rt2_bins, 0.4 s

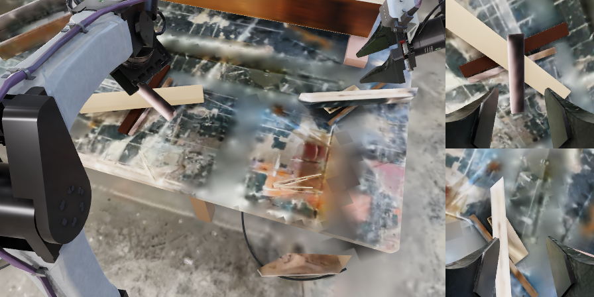R 518 -130 108, 4 86 -51, 98 6 17, 58. L 465 329 119, 47 38 -80, 74 -66 12, 57. Camera 45 115 624, 46 7 -89, 6 -100 -4

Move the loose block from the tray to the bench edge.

0 128 129 127 128 129 130 87 128 128 128 128 128 128 91
